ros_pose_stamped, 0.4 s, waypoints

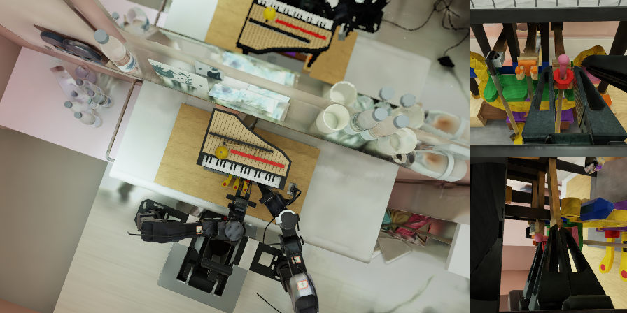R 338 -39 263, 58 79 -21, 11 -33 -94, 0. L 320 -5 263, 99 5 -9, 5 -100 0, 17. Camera 329 46 1296, 6 2 -100, 36 -93 0
right_pose: {position: {x: 0.3382, y: -0.0388, z: 0.2632}, orientation: {x: -0.766, y: 0.132, z: -0.280, w: 0.564}}
right_gripper: {position: 0.0000}
left_pose: {position: {x: 0.3200, y: -0.0047, z: 0.2629}, orientation: {x: -0.738, y: -0.018, z: -0.674, w: 0.015}}
left_gripper: {position: 0.0166}

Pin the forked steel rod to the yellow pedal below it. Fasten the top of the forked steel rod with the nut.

right_pose: {position: {x: 0.3387, y: -0.0408, z: 0.2476}, orientation: {x: -0.779, y: 0.143, z: -0.268, w: 0.549}}
left_pose: {position: {x: 0.3280, y: -0.0039, z: 0.2632}, orientation: {x: -0.737, y: -0.021, z: -0.675, w: 0.013}}
left_gripper: {position: 0.0005}
